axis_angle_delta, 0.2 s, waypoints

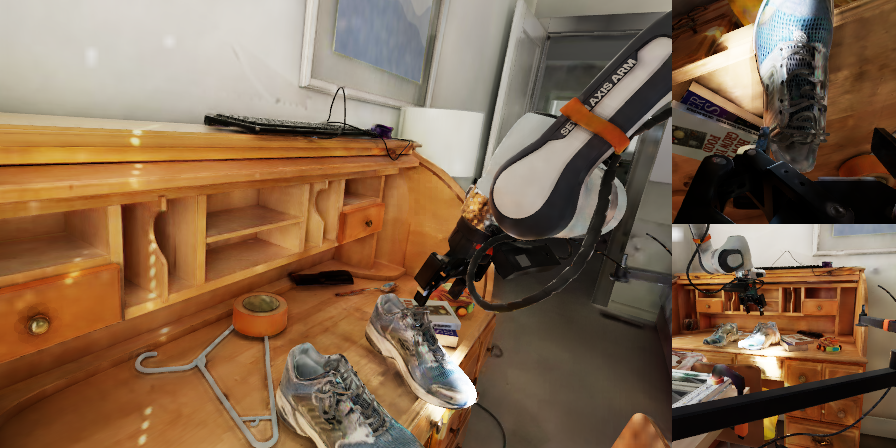R 525 -170 171, 34 -8 -94, 38 92 6, 83. Camera 362 466 456, 50 -83 -26, -84 -54 10

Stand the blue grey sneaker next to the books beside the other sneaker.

position: -0.9 -1.1 0.3; rotation: 0.00 -0.93 -0.36 1.1; gripper: 8.3
